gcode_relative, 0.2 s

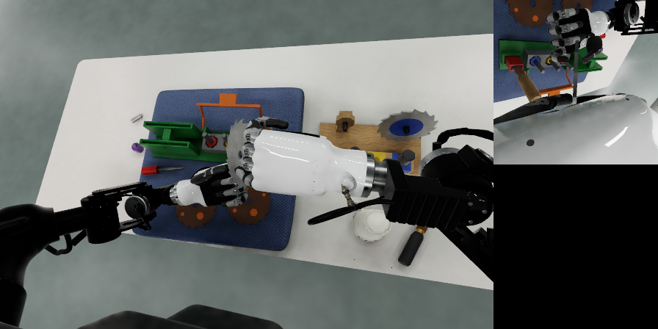R 339 -42 329, 19 64 -75, -31 76 57, 3, tips -36 134 216, -32 154 203, -40 120 159, -60 125 150, -80 130 142. L 335 10 257, 28 -48 83, 35 -76 -55, 21, tips 36 127 222, 32 164 207, 41 123 159, 61 128 151, 82 135 145. Camera 228 -136 745, 22 23 -95, 14 -97 -20

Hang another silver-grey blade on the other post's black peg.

T1 G91 G1 X2.5 Y-4.5 Z1.5 A-0.7 B4.1 C-5.3 S0.0
T2 G91 G1 X-3.0 Y4.8 Z-7.3 A0.0 B0.0 C0.0 S26.0
